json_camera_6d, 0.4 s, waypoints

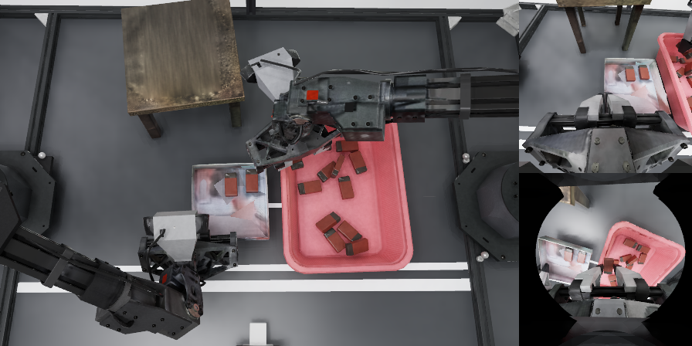R 58 -32 729, 3 26 96, 91 -40 8, 23. L -115 80 749, -4 -53 85, 100 -5 2, 2. Camera 795, 1 -29 -96
{"right": {"position": [0.058, -0.032, 0.729], "rotation": [-0.404, -0.879, 0.252, 0.914, -0.398, 0.076], "gripper": 0.023}, "left": {"position": [-0.115, 0.080, 0.749], "rotation": [-0.035, -0.849, -0.527, 0.998, -0.053, 0.018], "gripper": 0.002}}

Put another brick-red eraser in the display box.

{"right": {"position": [-0.009, 0.036, 0.708], "rotation": [-0.137, -0.918, 0.373, 0.991, -0.123, 0.060], "gripper": 0.013}, "left": {"position": [-0.115, 0.080, 0.750], "rotation": [-0.035, -0.849, -0.528, 0.998, -0.053, 0.020], "gripper": 0.000}}
